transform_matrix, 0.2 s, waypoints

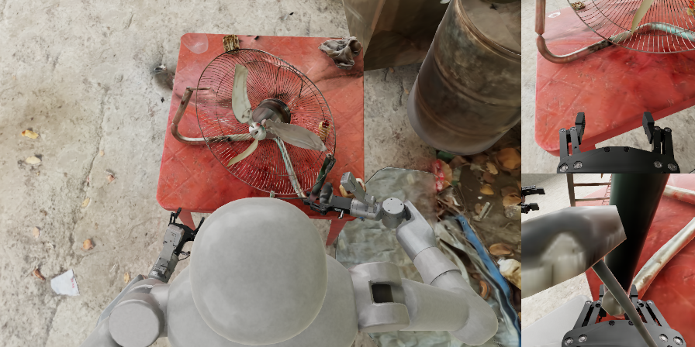R 313 -171 51, 33 90 -29, 85 -41 -32, 26. L 267 203 98, 87 -36 -34, -42 -90 -14, 69. Camera -9 -13 1267, 32 -1 -95, -6 -100 -2
right matrix: 0.406 0.853 0.328 0.313 0.139 -0.412 0.901 -0.171 0.903 -0.320 -0.286 0.051; gripper: 0.026
left matrix: 0.253 -0.422 0.871 0.267 -0.264 -0.896 -0.357 0.203 0.931 -0.139 -0.338 0.098; gripper: 0.069

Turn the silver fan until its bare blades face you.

right matrix: 0.409 0.849 0.336 0.333 0.146 -0.424 0.894 -0.200 0.901 -0.316 -0.297 0.050; gripper: 0.012
left matrix: 0.253 -0.422 0.871 0.267 -0.265 -0.896 -0.357 0.203 0.931 -0.140 -0.338 0.098
